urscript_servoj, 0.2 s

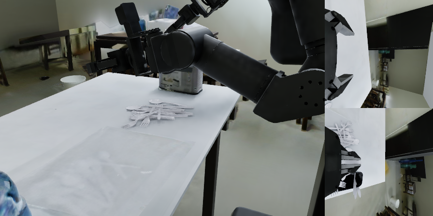R joints -63 -71 82 -141 -107 10 -64, 414 -164 248, 72 12 -68, 11 -99 -6, 13. L joints 19 10 2 -135 9 38 -5, 454 213 201, 94 -17 -30, -17 -99 1, 107. Camera -50 860 392, 40 -84 -37, -90 -44 0
servoj([-1.0947, -1.2367, 1.4328, -2.4533, -1.8616, 0.1721, -1.1246]) # right
rq_move(225) # right
servoj([0.3269, 0.1704, 0.0375, -2.3558, 0.1513, 0.6702, -0.0821]) # left
rq_move(0) # left

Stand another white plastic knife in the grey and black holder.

servoj([-1.0125, -1.4299, 1.4661, -2.5881, -1.6177, 0.0529, -1.0170]) # right
rq_move(255) # right
